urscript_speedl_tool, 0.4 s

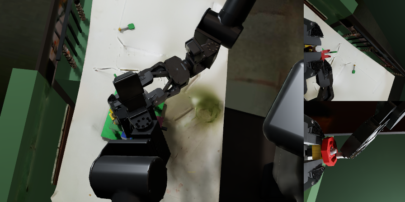R -47 845 274, -86 0 -52, -52 0 86, 28. L -74 788 260, -31 71 64, 90 1 43, 13. Camera 1105, 0 96 30, 100 0 0

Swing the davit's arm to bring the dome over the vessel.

speedl(in_tool([0.000, 0.000, 0.000, 0.00, 0.00, 0.00]), a=5) # right
rq_move(179) # right
speedl(in_tool([-0.039, 0.019, -0.037, 0.00, 0.00, 0.00]), a=5) # left
rq_move(223) # left
